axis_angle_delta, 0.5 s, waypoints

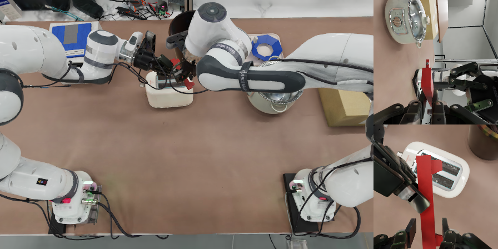R 372 20 310, 6 19 -98, 51 -85 -13, 41. L 401 52 313, -31 -93 -21, -7 -19 98, 9. Camera -94 17 1061, 35 0 -94, -1 -100 -1

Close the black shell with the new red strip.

right position: 0.1 0.0 0.2; rotation: -0.02 -0.46 0.89 0.4; gripper: 4.0
left position: -0.1 0.0 -0.1; rotation: 0.26 0.60 -0.75 0.7; gripper: 0.0
